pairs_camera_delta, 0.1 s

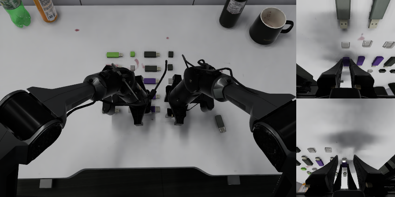R 64 28 872, -28 35 89, 0 93 -37, 42. L -5 29 884, 31 34 89, 0 -93 36, 18. Camera 852, 2 -37 -93

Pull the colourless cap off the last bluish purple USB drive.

R: position x=-12 y=+2 z=+7 rotation rx=-0.1 ry=-0.3 rz=+0.6 grip=+1 | L: position x=+3 y=+2 z=-3 rotation rx=-0.6 ry=+0.8 rz=-0.2 grip=-13
